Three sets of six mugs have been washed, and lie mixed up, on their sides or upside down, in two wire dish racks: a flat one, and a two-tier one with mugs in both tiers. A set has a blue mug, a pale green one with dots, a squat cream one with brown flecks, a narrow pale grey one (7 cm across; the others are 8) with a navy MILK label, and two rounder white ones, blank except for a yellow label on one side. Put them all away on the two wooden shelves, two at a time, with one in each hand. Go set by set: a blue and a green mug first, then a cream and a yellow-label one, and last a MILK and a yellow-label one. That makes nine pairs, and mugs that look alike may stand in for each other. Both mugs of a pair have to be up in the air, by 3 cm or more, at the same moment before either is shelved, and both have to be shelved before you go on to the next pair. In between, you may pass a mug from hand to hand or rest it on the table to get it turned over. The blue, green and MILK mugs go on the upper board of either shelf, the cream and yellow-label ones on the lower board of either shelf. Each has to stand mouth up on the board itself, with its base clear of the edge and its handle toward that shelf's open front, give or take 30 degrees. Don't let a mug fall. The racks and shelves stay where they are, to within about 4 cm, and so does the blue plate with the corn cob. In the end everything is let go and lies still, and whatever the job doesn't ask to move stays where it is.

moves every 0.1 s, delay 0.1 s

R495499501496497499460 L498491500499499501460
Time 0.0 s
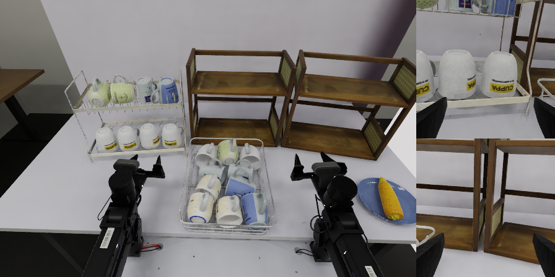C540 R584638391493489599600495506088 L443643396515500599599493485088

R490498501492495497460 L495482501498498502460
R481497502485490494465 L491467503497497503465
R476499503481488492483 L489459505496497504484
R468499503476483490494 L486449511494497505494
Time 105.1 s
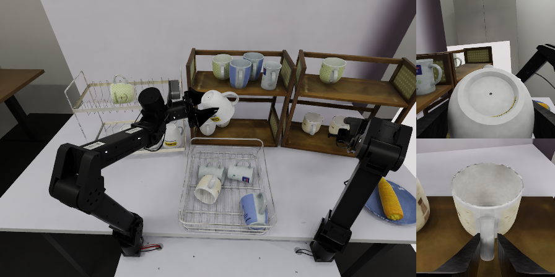C540 R647657444521541589597500477025 L504590400598482513515510402072

R499510497496500502500
R499510497496500502500
R499507498
R500503499
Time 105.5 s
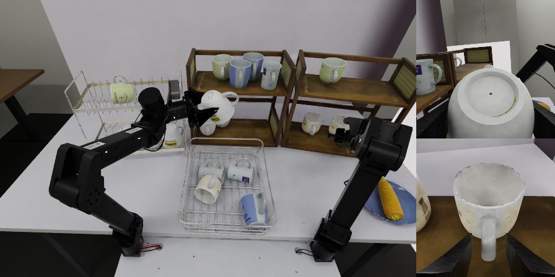C540 R647658444520542588597501477033 L504590400598482513515510402072

hold
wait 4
R498495489
R496490479
R495486469500500500505
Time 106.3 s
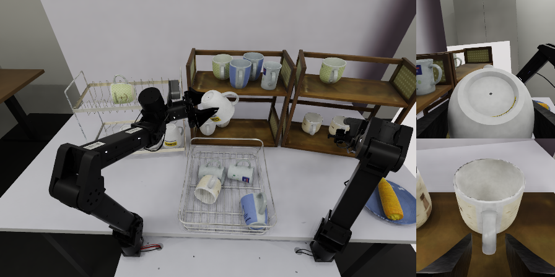C540 R646657441521543588597500477033 L504590400598482513515510402072

R494487465500499500505
R480483476502498508500
R467479489503497516500
R448472501504495529500
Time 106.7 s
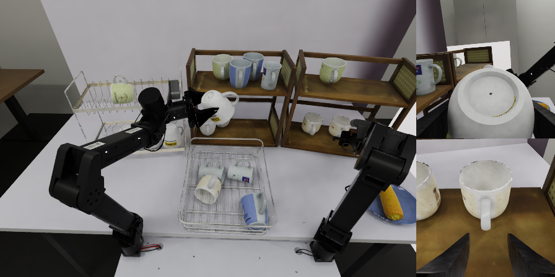C540 R643650431519542589597505477038 L504590400598482513515510402072

R437469505504495539500
R431465505501494545500
R430465502498494547500
R430467498494494547500
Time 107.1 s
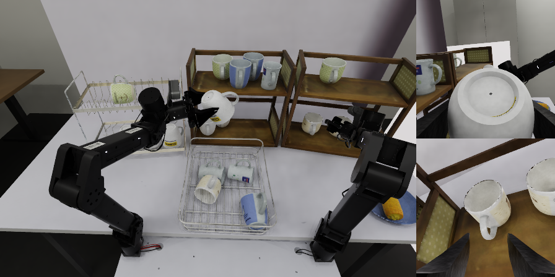C540 R620637433493541591586549485038 L504590400598482513515510402072

R430468495490493546500
R430467492486492545500
R430467489483491544500
R431468485480490542500
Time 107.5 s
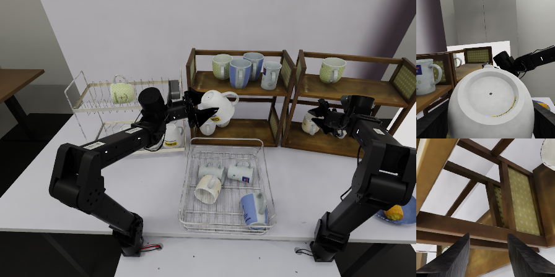C540 R597625433465538586553583484038 L504590400598482513515510402072

R433468483477489540500
R435466478474488537500
R436465474471486535500
R439466469468485532500
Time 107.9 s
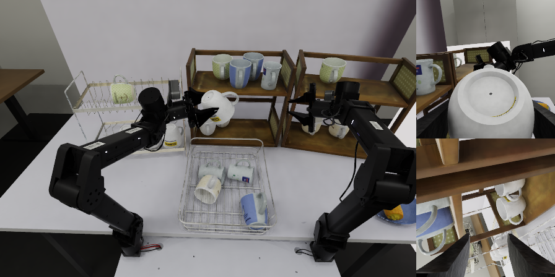C540 R572612428435533569511593465038 L504590400598482513515510402072

R442466466466485529500
R448467463464484526500
R451468461462483524500
R456470460461483520500
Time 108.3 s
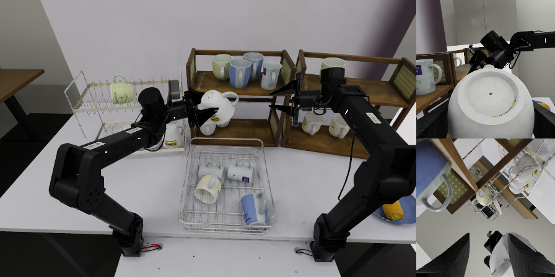C540 R549599417413526541490572432038 L504590400598482513515510402072

R460470458460483517500
R470475464466485512500
R478480470472487508500
R489490483483493504500
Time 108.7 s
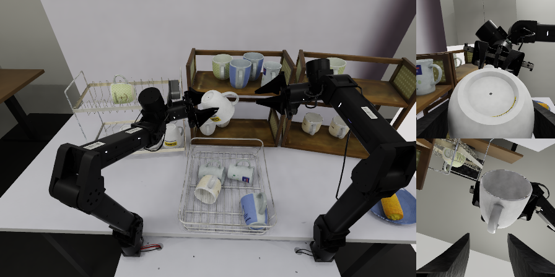C540 R533587403402516508497529404038 L504590400598482513515510402072

R497496491492497502500
R500498497497499501500
R500498497
R500498497
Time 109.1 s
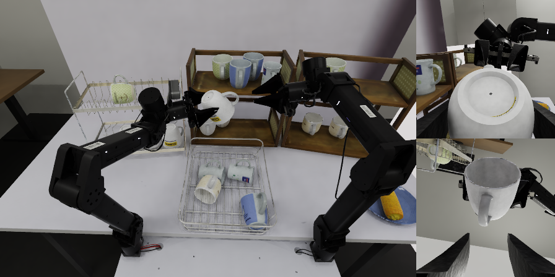C540 R531586401401515503500519402038 L504590400598482513515510402072

R500499496
R500499497
hold
hold
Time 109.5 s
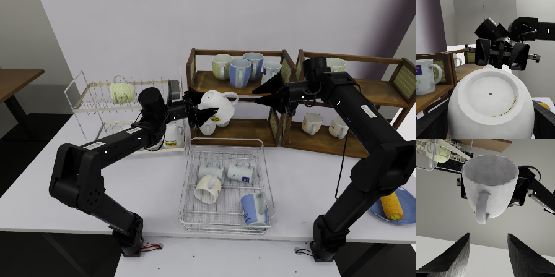C540 R531585400401514502500519402038 L504590400598482513515510402072

hold
R490502503496497500500
R481503506493494500500
R477502504495495500500
R477502500498498500500
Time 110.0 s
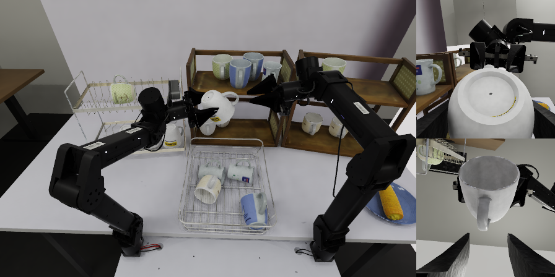C540 R527586401401514497505513401038 L504590400598482513515510402072

R480500499
R482501501
R486501502
R489501502
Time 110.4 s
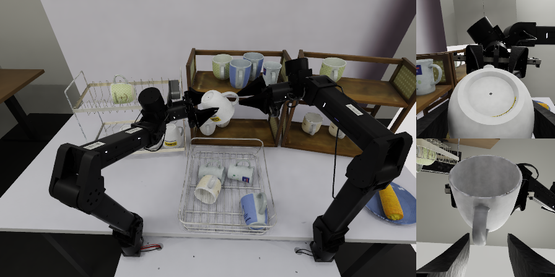C540 R519587400401514494507512401038 L504590400598482513515511402072

R494500503
R498500503
R499500502501501500462
R499500502501501500462
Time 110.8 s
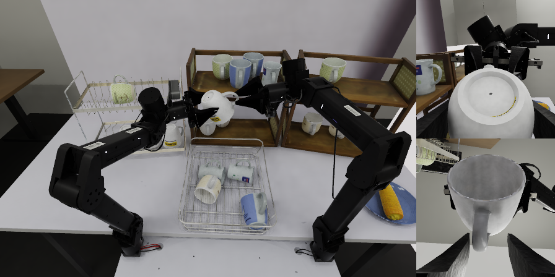C540 R517587401401514495507512401038 L504590400598482513515511402072

R499500501500501500478
R499500498500499500488 L499499504
R499500498500499500488 L499499504
R499500498500499500488 L499499503
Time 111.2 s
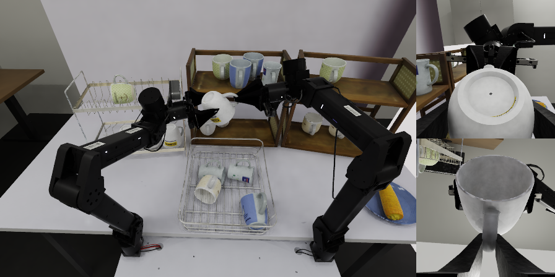C540 R517587402401514496505513401013 L504590399598483511513511401072

L499499503
L499499503
L499499503
L499499503
L499499503
L499499503
L499499503
L499499503
L499499503
L499499503
L499499503
L499499503
L499499503
L499499503499498499516
L499499503499498499516
L499500501500499500513
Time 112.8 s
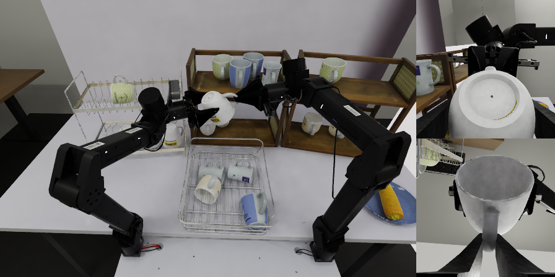C540 R517588402401515497505512401013 L503589400597481514517511402080

R502495498 L503507494499504502500
R502493498 L504509492499506503500
R502494498 L504509492499506503500
R502494498 L503509492499505503500
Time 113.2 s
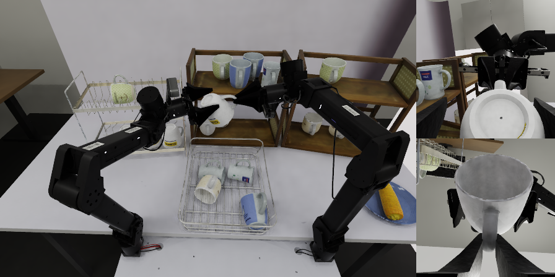C540 R516589402401516497505511401013 L503587401596480517520511403087

R502494499 L503508493499505502500
R501496500 L502506495499503502500
R501498501 L491505495
R501499502 L480504495
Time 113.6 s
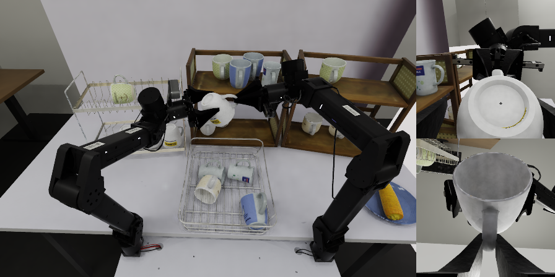C540 R517588401401514494508512401013 L503590400597482514516510402087

R500501503 L470502493
R500502503 L465500490
R497514514510507495490 L467510495500500501500
R494526525520513491490 L472521500498500502500
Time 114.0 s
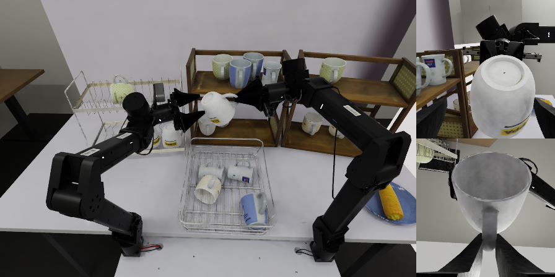C540 R517587400401513494508514401013 L491592400597482517519510402088

R494540537530518484490 L468537510494496504500
R496547543537519480490 L462546515493493504500
R501549545540517476490 L458550516493490504500
R506548545541515473490 L456549514494489504500
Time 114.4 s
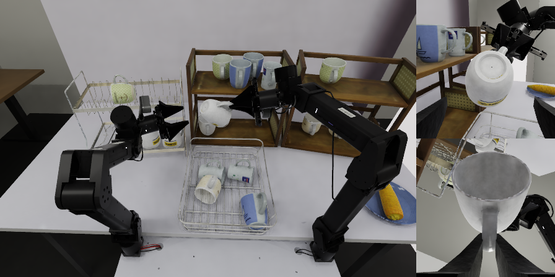C540 R514600410406530518498547412013 L476608406595488529529501404088

R511543543541513471490 L451543514497486504500
R514540541540511469490 L447539515500484504500
R517533540539509466490 L443532514504482505500
R520528539538508464490 L440527512506481506500
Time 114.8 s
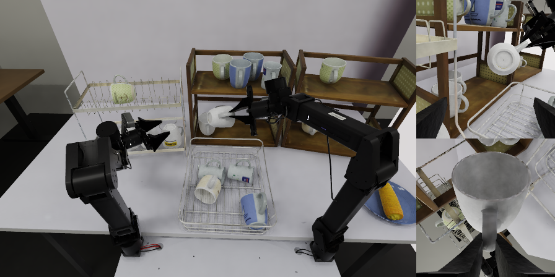C540 R517617422424546545512579440013 L455625414586494551550495414088

R524523537536507463490 L437519511509479508500
R526521536535507461490 L435514511511478510500
R528520535532506458490 L434508513511478511500
R529518533530506457490 L435505515510479511500
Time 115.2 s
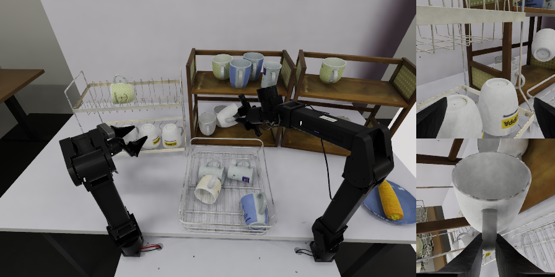C540 R523628432448553567549583473013 L429634420567496574574506433088

R530519530526506455490 L447517513503483505500
R530520527524505453490 L460531510497487499500
R527522525520504452490 L475536506494492495500
R525522525518504452490 L483534504494494494500
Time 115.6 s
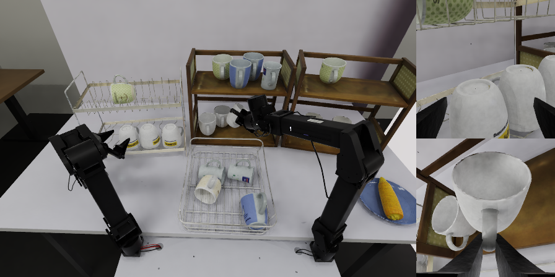C540 R530638440475553581586551493013 L409644425549498587587507452088

R522516521515504459490 L493518502497498497500
R520509518512505466490 L499504500
R516499513509506480490 L502498499
R514494508507507490490 L502498499
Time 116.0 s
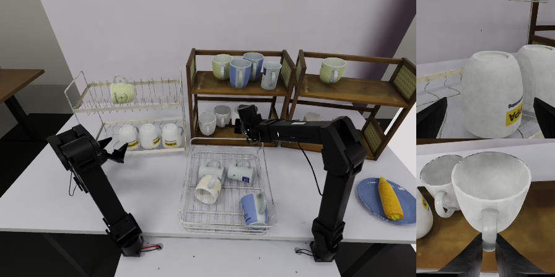C540 R533647445495550587600509501013 L406651426545500589589500455088

R512491506506507495490 L502497499
R512492505505507496490 L503498499
R512493505504507496490 L502498500
R512493504504507497490 L502498500
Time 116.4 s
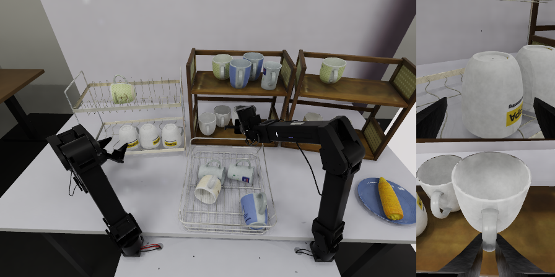C540 R534646446497548588600505501013 L406651426545500590590501455088

R510494504504506497490 L502499500
R507496503503504498490
R504498501
R502500500
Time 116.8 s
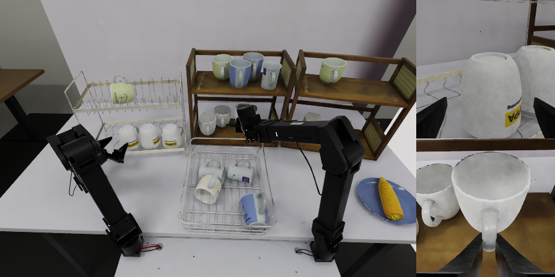C540 R536645447502545589600503496013 L406650426545500589589502455088

hold
hold
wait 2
R501508510498502500490
R503514520497503499490
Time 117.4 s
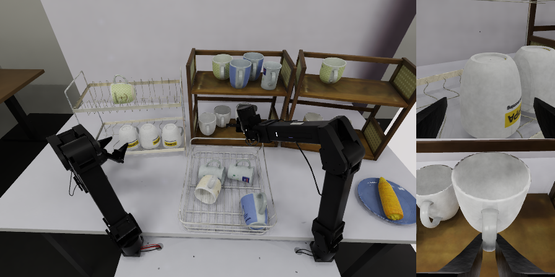C540 R536645447503545589600503495013 L406650426545500589589502455088

R504519528496503499490
R504518531497503500490
R500515526
R498512520
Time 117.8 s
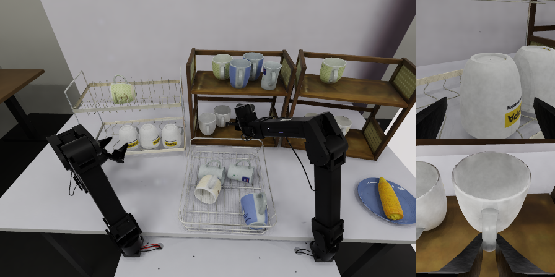C540 R538652458509548587599500490013 L406650426545500589589502455088

R497508513
R497506508
R498506504
R497506503
